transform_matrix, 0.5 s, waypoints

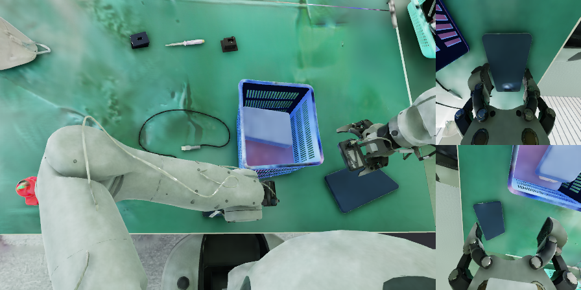R 317 -221 157, -8 27 -96, 96 28 0, 119. L 202 85 11, 1 -1 -100, -100 -4 -1, 66. Camera 151 195 853, 26 -10 -96, -3 -100 10
right matrix: -0.271 0.960 -0.077 0.317 0.920 0.281 0.273 -0.221 0.283 0.003 -0.959 0.157; gripper: 0.119
left matrix: 0.041 -0.999 0.007 0.202 -0.999 -0.041 -0.008 0.085 0.008 -0.007 -1.000 0.011; gripper: 0.066

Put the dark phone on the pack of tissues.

right matrix: -0.335 0.938 -0.091 0.265 0.906 0.347 0.242 -0.323 0.259 -0.002 -0.966 0.086
left matrix: 0.042 -0.999 0.000 0.199 -0.999 -0.042 -0.005 0.087 0.005 0.000 -1.000 0.009; gripper: 0.024
